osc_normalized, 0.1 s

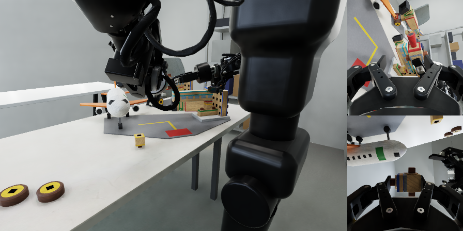R 360 29 201, 58 79 -22, -78 61 12, 59. L 333 103 194, 56 -79 -26, -5 -34 94, 76. Camera -131 587 296, 62 -73 -29, -77 -64 0

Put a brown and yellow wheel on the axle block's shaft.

[-0.008, 0.036, -0.027, -0.057, -0.027, 0.081, 0.57, -0.012, 0.051, -0.044, 0.079, -0.057, -0.063, -0.77]
